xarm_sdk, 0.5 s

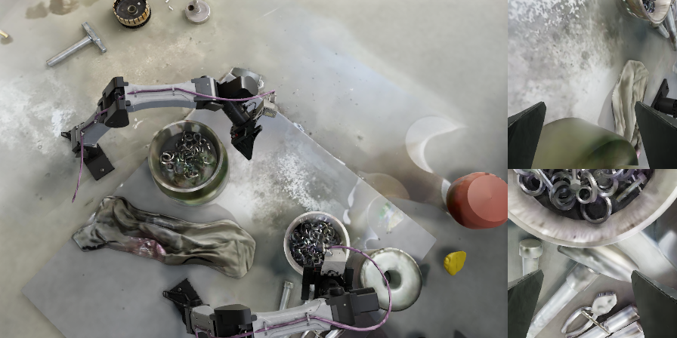R 364 -478 108, 24 32 -92, 78 -63 -2, 87. L 435 -25 136, 12 -83 -55, -44 -54 72, 87. Camera 246 -290 1242, 14 18 -97, 81 -59 1
right.set_servo_cartesian([363.6, -478.5, 108.3, -178.9, -23.6, 50.7])
right.set_gripper_position(850)
left.set_servo_cartesian([435.1, -25.2, 135.7, 127.4, -25.2, -10.0])
left.set_gripper_position(850)

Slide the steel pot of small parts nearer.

right.set_servo_cartesian([362.2, -480.8, 108.2, -179.4, -22.1, 51.0])
left.set_servo_cartesian([438.1, -21.3, 126.3, 129.3, -25.0, -9.7])
